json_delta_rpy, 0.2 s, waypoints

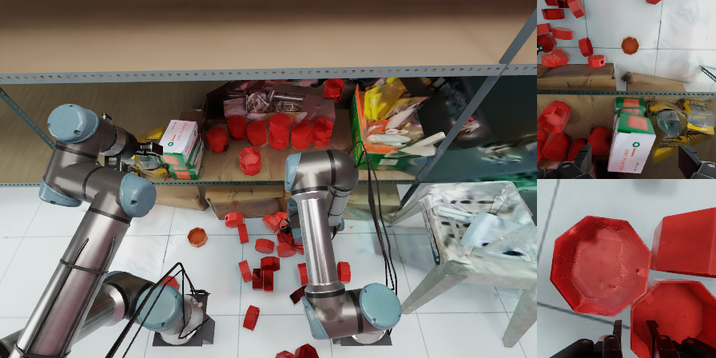R 454 -116 41, -1 0 -100, -27 96 0, 27. L 380 365 780, 48 1 -88, -1 100 1, 87. Camera -160 -20 1424, 57 2 -82, 0 -100 -3

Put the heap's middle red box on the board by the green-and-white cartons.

{"right": {"position": {"x": -0.9, "y": 0.1, "z": -5.2}, "rotation": {"roll": 0.0, "pitch": 0.0, "yaw": 0.1}, "grip": 0.30}}
